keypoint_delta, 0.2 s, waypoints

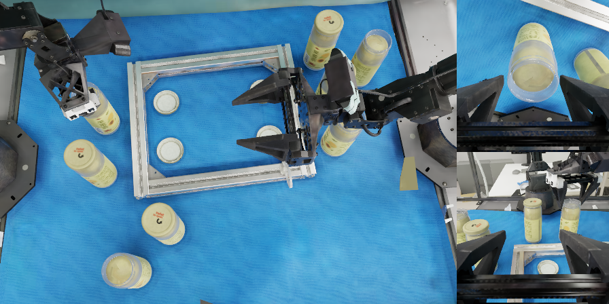R 17 570 246, -100 0 -9, -9 0 100, 62. L -276 649 331, -1 100 0, 43 0 -90, 62. Camera 784, -1 95 32, 100 1 0

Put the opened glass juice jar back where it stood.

R500500500500500496500500505 L500500500487500525512500474
